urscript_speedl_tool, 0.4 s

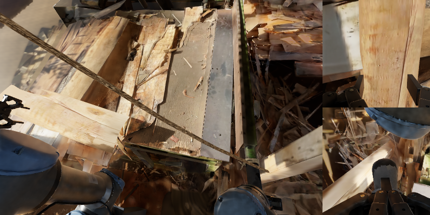R 218 585 19, 44 89 11, -89 42 20, 0. L -700 562 347, 12 94 31, 32 -33 89, 62. Camera 861, -10 85 52, 99 12 0

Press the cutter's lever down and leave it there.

speedl(in_tool([0.011, 0.018, 0.041, 0.00, 0.00, 0.00]), a=5) # right
rq_move(255) # right
speedl(in_tool([0.000, 0.000, 0.000, 0.00, 0.00, 0.00]), a=5) # left
rq_move(74) # left
